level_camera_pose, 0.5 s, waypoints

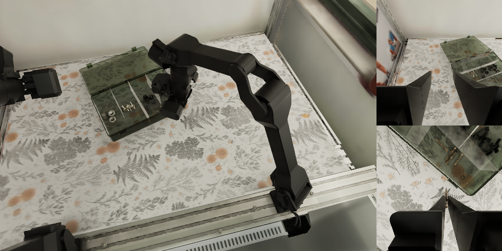R -30 636 481, -5 100 3, 34 -1 94, 2. L -392 434 392, -16 67 73, 98 1 21, 35. Camera 716, 0 84 54, 100 0 0
R492659370495600503534499594002 L402609348484567573598501521035

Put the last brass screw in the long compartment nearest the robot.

R479659382492599507579502561000
